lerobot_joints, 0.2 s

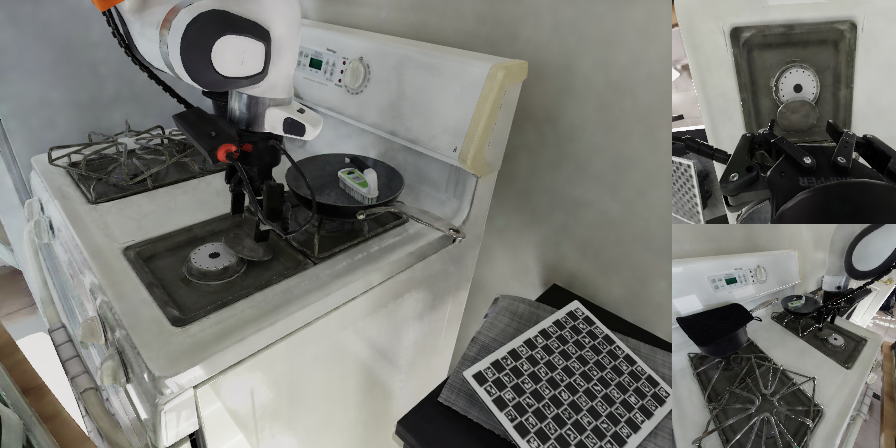R joints 7 1 -8 -144 5 138 11, 424 7 33, -14 7 -99, 27 96 3, 88. Camera 62 -462 403, 66 53 -53, 64 -77 4
{"j1.pos": 7.4, "j2.pos": 1.3, "j3.pos": -8.0, "j4.pos": -144.2, "j5.pos": 5.0, "j6.pos": 137.6, "j7.pos": 10.5, "grip.pos": 100}

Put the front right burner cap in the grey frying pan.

{"j1.pos": 7.6, "j2.pos": 3.9, "j3.pos": -7.9, "j4.pos": -142.1, "j5.pos": 5.3, "j6.pos": 136.3, "j7.pos": 13.6, "grip.pos": 100}
